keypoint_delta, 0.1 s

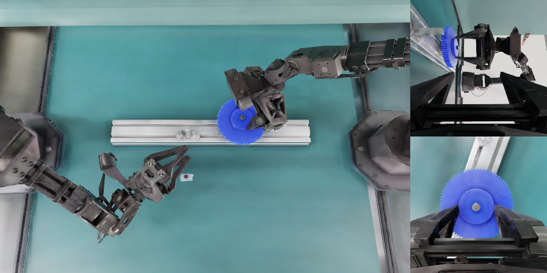R 95 862 356, -41 89 -18, -36 3 93, 55. L -46 803 241, 71 0 71, 1 -100 -1, 73. Camera 943, 0 94 33, 100 0 0

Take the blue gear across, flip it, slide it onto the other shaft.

R497472500488500516498496489 L503489505500500501499500502
